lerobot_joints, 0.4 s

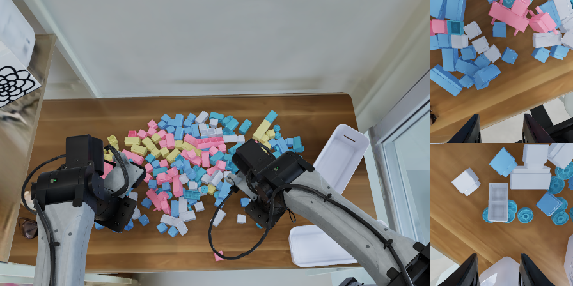R joints 34 90 66 -68 0 -11, 214 -85 96, -3 -2 -100, 71 -70 -1, 32. L joints 4 76 67 -77 3 34, 224 237 155, 7 -5 -100, -50 -87 1, 33. Camera 58 39 865, 40 -2 -92, -7 -100 -1
{"right_j1.pos": 33.9, "right_j2.pos": 89.7, "right_j3.pos": 65.6, "right_j4.pos": -68.0, "right_j5.pos": -0.1, "right_j6.pos": -11.2, "right_grip.pos": 33, "left_j1.pos": 4.0, "left_j2.pos": 76.1, "left_j3.pos": 67.2, "left_j4.pos": -77.3, "left_j5.pos": 2.9, "left_j6.pos": 33.8, "left_grip.pos": 34}

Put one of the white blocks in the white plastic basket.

{"right_j1.pos": 34.5, "right_j2.pos": 91.9, "right_j3.pos": 64.3, "right_j4.pos": -63.6, "right_j5.pos": -0.2, "right_j6.pos": -10.0, "right_grip.pos": 37, "left_j1.pos": 4.0, "left_j2.pos": 76.1, "left_j3.pos": 67.2, "left_j4.pos": -77.3, "left_j5.pos": 2.9, "left_j6.pos": 33.8, "left_grip.pos": 34}
